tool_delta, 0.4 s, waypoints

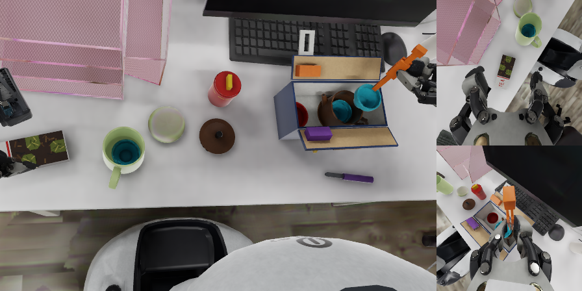R 514 602 302, -62 54 57, 67 0 74, 12. L -169 659 141, 49 82 31, 54 0 -84, 88. Camera 851, 23 95 22, 97 -24 0

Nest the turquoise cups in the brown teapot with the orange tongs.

R485502510500500500488 L500500500500500500501
